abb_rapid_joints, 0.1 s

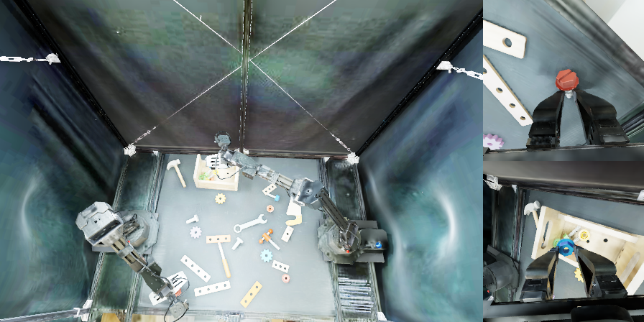R joints -28 41 -41 0 55 52, 297 124 148, 26 50 -83, 26 -86 -43, 23. L joints -46 4 40 -1 42 6, -218 261 12, -5 -3 -100, -62 79 1, 10. Camera -213 -5 1246, 44 0 -90, 3 -100 2
T_ROB_R: MoveAbsJ [-27.6,41.3,-41.1,-0.1,54.9,52.2], vmax, fine, tool0;
T_ROB_R: g_MoveTo 23.2;
T_ROB_L: MoveAbsJ [-46.3,4.4,39.8,-1.3,42.5,5.6], vmax, fine, tool0;
T_ROB_L: g_MoveTo 10.2;

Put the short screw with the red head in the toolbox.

T_ROB_R: MoveAbsJ [-25.2,47.0,-43.4,-1.4,53.0,55.0], vmax, fine, tool0;
T_ROB_R: g_MoveTo 0.0;
T_ROB_L: g_MoveTo 0.0;
